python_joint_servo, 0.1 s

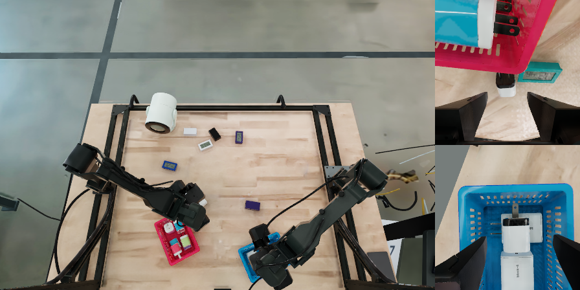R joints 41 109 82 -43 6 17, -269 -124 89, -13 31 -94, 92 38 0, 53. L joints -22 104 62 -32 -25 -56, -75 95 48, 29 -40 -87, 80 59 0, 53. Camera -292 21 1027, 43 0 -91, 0 -100 0
right.servo_j([0.714, 1.911, 1.431, -0.758, 0.099, 0.302])
right.gripper.move(0.053)
left.servo_j([-0.392, 1.814, 1.077, -0.554, -0.438, -0.970])
left.gripper.move(0.053)

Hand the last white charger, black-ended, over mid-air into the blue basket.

right.gripper.move(0.054)
left.servo_j([-0.368, 1.857, 1.060, -0.482, -0.430, -0.944])
left.gripper.move(0.054)
